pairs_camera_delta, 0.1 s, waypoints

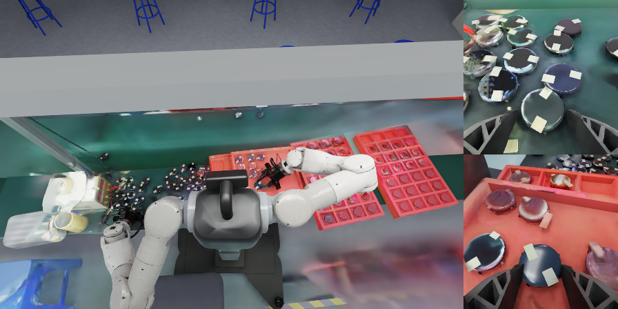R 151 157 1241, -67 55 51, -35 -83 43, 38. L -512 287 1251, -4 -30 95, 100 -5 3, 52. Camera 1253, 0 -46 -89

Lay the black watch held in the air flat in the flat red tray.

R: position x=-1 y=-1 z=+1 rotation rx=+0.6 ry=+0.4 rz=-0.1 grip=+14 | L: position x=+0 y=-2 z=+1 rotation rx=+0.1 ry=+0.0 rz=+0.0 grip=-42
